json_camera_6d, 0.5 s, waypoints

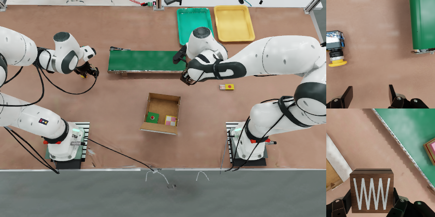R 149 -175 1064, -1 35 94, 63 -73 28, 67. L -443 -195 1152, 1 34 94, 99 10 -5, 64. Camera 1124, 1 -33 -95
{"right": {"position": [0.149, -0.175, 1.064], "rotation": [-0.779, -0.591, 0.210, 0.627, -0.726, 0.281], "gripper": 0.067}, "left": {"position": [-0.443, -0.195, 1.152], "rotation": [0.113, -0.934, 0.338, 0.994, 0.104, -0.045], "gripper": 0.064}}

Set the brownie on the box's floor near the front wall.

{"right": {"position": [0.112, -0.151, 1.050], "rotation": [-0.588, -0.765, 0.261, 0.808, -0.553, 0.203], "gripper": 0.052}, "left": {"position": [-0.515, -0.227, 1.179], "rotation": [0.009, -0.945, 0.328, 1.000, 0.013, 0.011], "gripper": 0.065}}
